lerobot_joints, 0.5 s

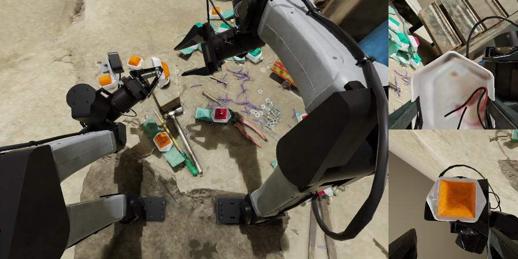R joints 10 109 102 -65 -64 71, 373 28 263, -1 91 -42, -77 -27 -57, 62. L joints 9 87 26 71 56 -67, 361 103 227, 68 -73 9, -43 -29 86, 54. Camera 62 -2 563, 37 0 -93, 1 -100 1
{"right_j1.pos": 9.5, "right_j2.pos": 108.8, "right_j3.pos": 101.9, "right_j4.pos": -64.9, "right_j5.pos": -63.7, "right_j6.pos": 70.9, "right_grip.pos": 63, "left_j1.pos": 9.3, "left_j2.pos": 87.0, "left_j3.pos": 25.7, "left_j4.pos": 70.8, "left_j5.pos": 55.6, "left_j6.pos": -67.1, "left_grip.pos": 55}

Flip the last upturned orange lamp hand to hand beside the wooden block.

{"right_j1.pos": 9.5, "right_j2.pos": 111.1, "right_j3.pos": 101.8, "right_j4.pos": -66.4, "right_j5.pos": -63.5, "right_j6.pos": 70.9, "right_grip.pos": 62, "left_j1.pos": 8.7, "left_j2.pos": 87.9, "left_j3.pos": 26.0, "left_j4.pos": 72.3, "left_j5.pos": 54.1, "left_j6.pos": -67.1, "left_grip.pos": 14}
